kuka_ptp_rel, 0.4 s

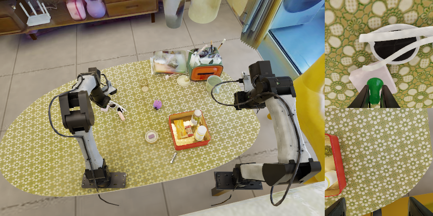R joints 5 77 92 -87 1 1, 257 -292 273, 32 0 -95, 6 -100 2, 59. L joints 8 121 89 -59 0 44, 391 365 32, 0 0 -100, -58 -81 0, 13. Camera -154 30 977, 49 1 -87, 0 -100 -1

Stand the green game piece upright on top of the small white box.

R: PTP_REL {A1 -0.08, A2 -0.05, A3 -0.34, A4 0.36, A5 -0.25, A6 0.05}
R: GRIP(59.2)
L: PTP_REL {A1 0.07, A2 -0.13, A3 -0.30, A4 0.25, A5 0.23, A6 -0.02}
L: GRIP(12.3)
